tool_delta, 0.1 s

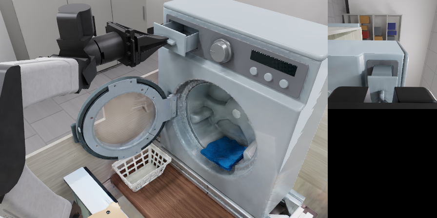R -2 262 600, 75 3 66, 2 -100 2, 5. Camera 688, 0 60 80, 100 0 0

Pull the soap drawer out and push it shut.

R500500483499502499495
